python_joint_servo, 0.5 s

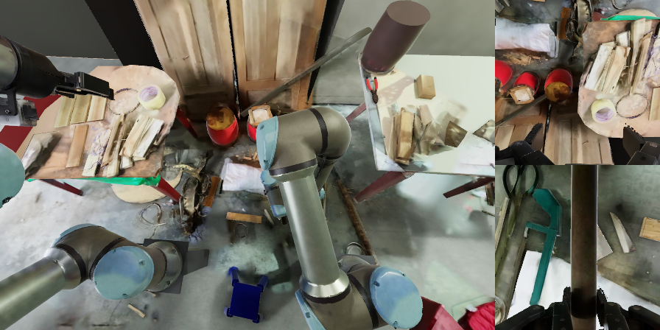R joints 110 -23 123 -189 -103 8, 361 -113 228, 4 -22 -98, -21 95 -22, 29. L joints 73 -126 113 -104 -81 -15, 375 387 953, 47 3 -88, -2 100 2, 88. Camera 79 0 1292, 38 6 -92, 7 -100 -4
right.servo_j([1.912, -0.397, 2.148, -3.299, -1.804, 0.145])
right.gripper.move(0.029)
left.servo_j([1.272, -2.199, 1.968, -1.809, -1.418, -0.260])
left.gripper.move(0.088)

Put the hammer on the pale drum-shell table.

right.servo_j([1.782, -0.702, 2.121, -2.944, -1.803, 0.246])
right.gripper.move(0.000)
